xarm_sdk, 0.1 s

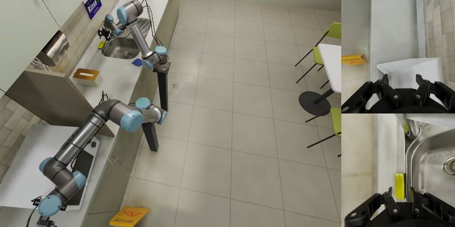R 714 -497 82, 53 1 -85, -85 -1 -53, 58. L 271 1056 286, 52 9 -85, 85 -2 53, 88. Camera -353 928 1293, 10 -47 -87, -98 -21 0
right.set_servo_cartesian([714.3, -497.2, 81.9, -148.0, 0.1, -89.1])
right.set_gripper_position(565)
left.set_servo_cartesian([271.5, 1056.5, 285.8, 148.2, -4.8, 91.9])
left.set_gripper_position(849)

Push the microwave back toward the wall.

right.set_servo_cartesian([714.4, -497.3, 81.8, -148.0, 0.0, -89.3])
left.set_servo_cartesian([274.1, 1057.8, 285.6, 148.2, -4.9, 91.9])
